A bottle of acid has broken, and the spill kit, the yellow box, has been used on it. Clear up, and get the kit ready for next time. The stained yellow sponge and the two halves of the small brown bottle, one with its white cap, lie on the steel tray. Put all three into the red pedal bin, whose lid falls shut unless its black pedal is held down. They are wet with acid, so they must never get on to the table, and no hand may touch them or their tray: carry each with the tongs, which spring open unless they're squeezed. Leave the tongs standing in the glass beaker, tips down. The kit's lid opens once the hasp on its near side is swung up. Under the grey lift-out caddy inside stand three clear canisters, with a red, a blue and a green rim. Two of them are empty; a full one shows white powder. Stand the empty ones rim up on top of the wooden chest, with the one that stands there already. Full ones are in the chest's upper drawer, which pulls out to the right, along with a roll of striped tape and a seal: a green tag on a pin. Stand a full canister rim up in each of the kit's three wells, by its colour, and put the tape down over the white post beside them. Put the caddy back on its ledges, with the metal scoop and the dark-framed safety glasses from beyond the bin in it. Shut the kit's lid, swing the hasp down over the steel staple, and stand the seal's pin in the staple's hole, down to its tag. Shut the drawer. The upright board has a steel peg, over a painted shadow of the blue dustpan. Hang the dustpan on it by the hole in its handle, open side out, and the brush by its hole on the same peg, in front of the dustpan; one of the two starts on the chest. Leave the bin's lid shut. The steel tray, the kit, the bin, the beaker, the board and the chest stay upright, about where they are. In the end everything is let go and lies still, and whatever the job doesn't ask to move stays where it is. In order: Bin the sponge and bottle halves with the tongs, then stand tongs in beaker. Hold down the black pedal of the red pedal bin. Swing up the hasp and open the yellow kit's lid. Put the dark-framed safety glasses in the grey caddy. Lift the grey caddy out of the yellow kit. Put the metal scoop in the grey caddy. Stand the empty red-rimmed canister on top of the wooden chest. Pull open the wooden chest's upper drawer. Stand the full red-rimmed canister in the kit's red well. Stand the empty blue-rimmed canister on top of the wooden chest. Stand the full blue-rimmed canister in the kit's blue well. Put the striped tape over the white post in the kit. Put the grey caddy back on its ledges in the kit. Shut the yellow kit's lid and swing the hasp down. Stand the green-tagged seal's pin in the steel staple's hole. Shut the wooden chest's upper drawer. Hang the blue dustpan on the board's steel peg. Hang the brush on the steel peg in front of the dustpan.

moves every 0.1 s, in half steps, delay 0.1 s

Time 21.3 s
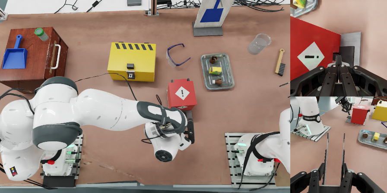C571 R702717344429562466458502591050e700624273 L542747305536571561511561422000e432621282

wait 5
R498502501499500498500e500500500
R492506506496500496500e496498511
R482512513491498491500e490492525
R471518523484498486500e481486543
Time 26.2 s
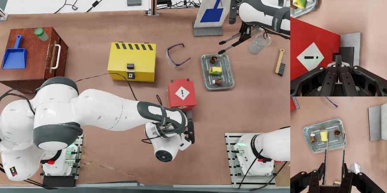C571 R615693396514599496522501598050e629591286 L542747305537571561512561422000e433621282

hold
hold
R500500504
R500500504
R500500504
R500500504
R500500504
R500500504
R500500504
R500500504
R500500504
R500502504
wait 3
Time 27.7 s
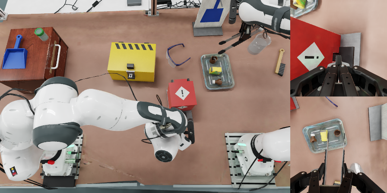C571 R614693396514599495522502598050e629592286 L542747305537571561512561422000e432621282

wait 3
R500526500 L500512500
R499554503 L500524500
R497582504 L500530500
R498604505503498501500 L503536501
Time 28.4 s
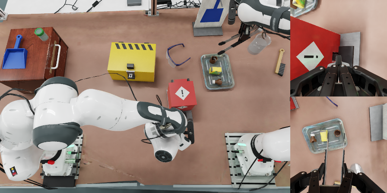C571 R614696396514599494522502598050e628592288 L541747304536571561511561422000e432621282

R499594503 L505536502
R502586499 L508536503
R504576500 L510536502
R506568499 L513534503
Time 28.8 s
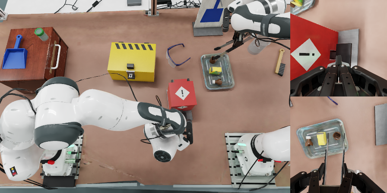C571 R613710397513599494521504598050e627594294 L540750304536571560511561422000e433622282

R509566495 L513532503
R511558495 L514530502
R512552494 L516530501
R512542494 L514532502
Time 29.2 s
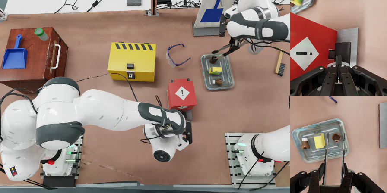C571 R613720397513599494521504598050e627596298 L540751305536571561511561422000e433623282

R512534494 L514534502
R512528492 L514536502
R512524492 L513538500
R511516495505500497500 L515540499
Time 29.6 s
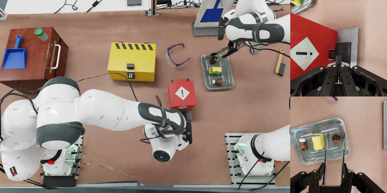C571 R613724397513599493521504598050e626597300 L540751305537571561511562422000e433623282

R511512495505500497500 L515542499
R510510497505500497500 L515544499
R510510497505498497500 L513546500
R510510497505498497500 L513548498
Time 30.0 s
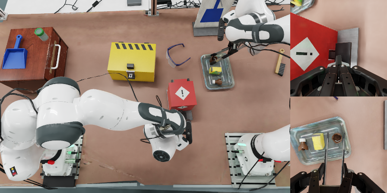C571 R613725397513599493521504598050e626597300 L540751305537570561511562422000e433623282

R510510497506500499500 L513550498
R507508496506500499460 L513552498
R507504496504500500460 L513554498
R504498496502500499460 L513556498
